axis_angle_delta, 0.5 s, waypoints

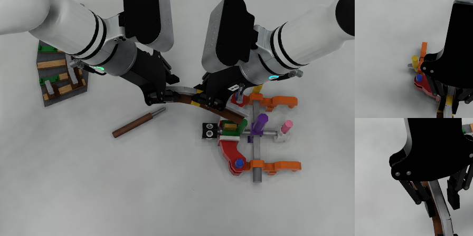R 390 -25 166, 8 50 -86, 98 -18 -2, 10. L 391 22 190, 8 -49 -87, -100 -8 -5, 23. Camera 110 14 790, 35 0 -93, 0 -100 0

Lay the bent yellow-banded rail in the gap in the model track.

right position: 0.0 0.0 0.0; rotation: -0.79 0.31 -0.53 0.1; gripper: 0.0
left position: 0.1 -0.7 -1.2; rotation: -0.09 -0.82 -0.56 0.2; gripper: 2.0
